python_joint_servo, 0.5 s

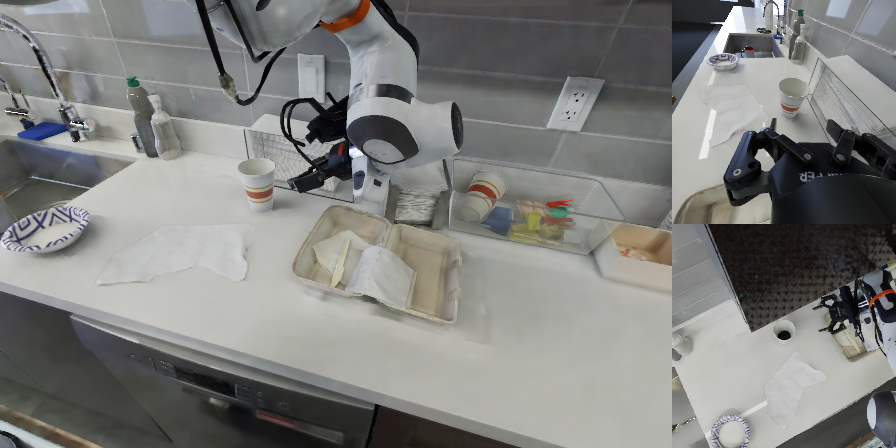R joints -25 28 -7 -103 60 98 41, 601 -118 309, 23 83 -52, 97 -23 6, 88. Camera 26 -362 667, 75 21 -62, 29 -96 3
arm.servo_j([-0.435, 0.495, -0.126, -1.793, 1.048, 1.714, 0.714])
arm.gripper.move(0.088)

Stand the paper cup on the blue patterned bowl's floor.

arm.servo_j([-0.368, 0.422, -0.072, -1.985, 1.189, 1.901, 0.750])
